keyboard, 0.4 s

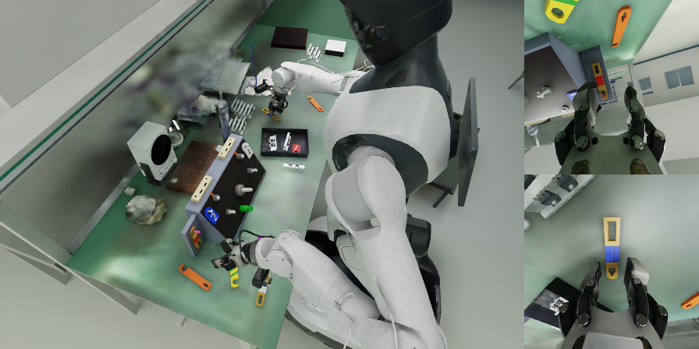R 60 967 1163, -17 97 16, 70 1 71, 42. L -129 846 350, -77 60 20, -42 -24 -88, 45. Camera 995, 0 79 62, 100 0 0

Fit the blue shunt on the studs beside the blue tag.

R> f7 w1 x1 L> x1
